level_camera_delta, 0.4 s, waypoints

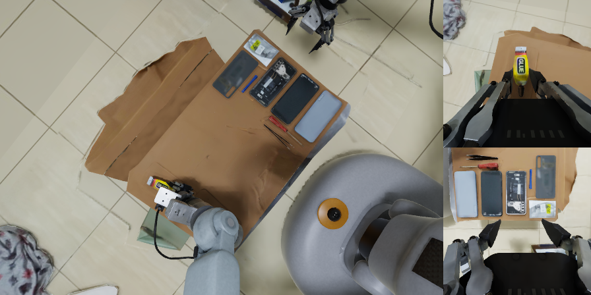R 221 854 352, -26 92 -31, -76 0 65, 83. L -166 916 -69, -52 82 24, 42 0 91, 32. Camera 966, 0 100 6, 100 0 0

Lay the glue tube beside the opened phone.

R500500500500500500501 L613491612500514500486
